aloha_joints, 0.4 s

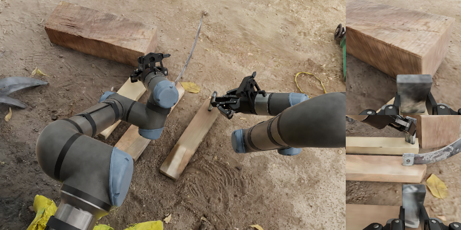R joints -83 -149 -97 18 131 -38, 720 -260 90, 42 71 -56, 87 -50 2, 22. L joints -115 -168 -50 -3 123 -26, 873 -3 82, 80 22 -56, 26 -96 -1, 36. Camera -18 -7 1160, 54 -8 -84, -4 -100 7
[-2.004, -2.937, -0.877, -0.059, 2.139, -0.447, 0.41, -1.451, -2.607, -1.697, 0.319, 2.284, -0.661, 0.25]

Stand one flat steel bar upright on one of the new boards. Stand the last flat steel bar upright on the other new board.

[-2.004, -2.937, -0.877, -0.060, 2.139, -0.447, 0.79, -1.450, -2.604, -1.701, 0.327, 2.278, -0.651, 0.63]
